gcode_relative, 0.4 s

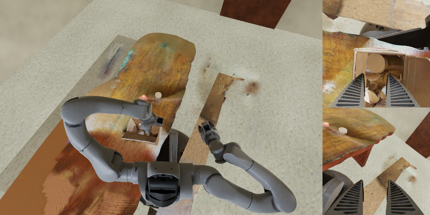R 363 -261 139, 76 1 -65, 32 -88 35, 59. L 327 91 128, 14 -5 -99, -98 15 -15, 54. Camera -190 8 1259, 51 1 -86, 3 -100 1

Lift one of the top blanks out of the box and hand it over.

T1 G91 G1 X0.0 Y0.0 Z0.0 A0.0 B0.0 C0.0 S60.0
T2 G91 G1 X0.1 Y0.5 Z1.3 A-0.1 B0.1 C0.1 S54.8
